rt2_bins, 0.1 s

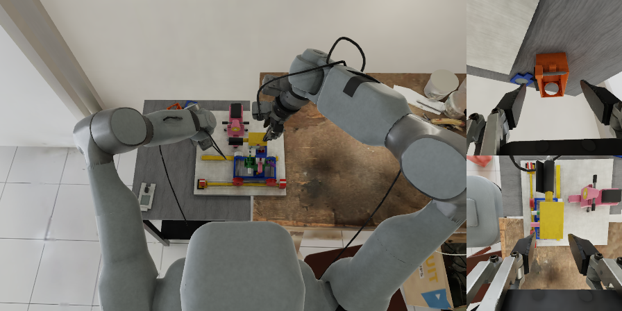R 468 -75 319, 3 23 -97, 100 -3 3, 45. L 638 208 77, 51 30 -81, -51 86 0, 67. Camera -7 4 1229, 40 2 -91, 1 -100 -1

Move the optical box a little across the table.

0 128 128 128 128 128 128 141 129 129 122 128 128 129 82
